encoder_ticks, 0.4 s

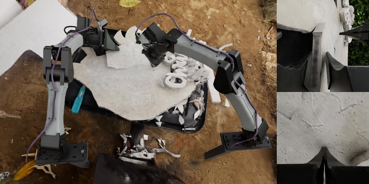R joints 44 142 129 -53 0 0, 393 -20 50, 29 28 -91, 69 -72 0, 0. L joints -9 154 123 -25 71 -15, 505 156 43, 4 -96 -27, -35 -27 90, 25. Camera -150 110 868, 43 -5 -90, -7 -100 2
2552,3661,3520,1439,2052,2051,0,1951,3796,3445,1761,2853,1881,25

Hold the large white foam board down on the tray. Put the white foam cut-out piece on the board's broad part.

2549,3679,3497,1412,2052,2051,0,1956,3773,3445,1815,2952,1730,9
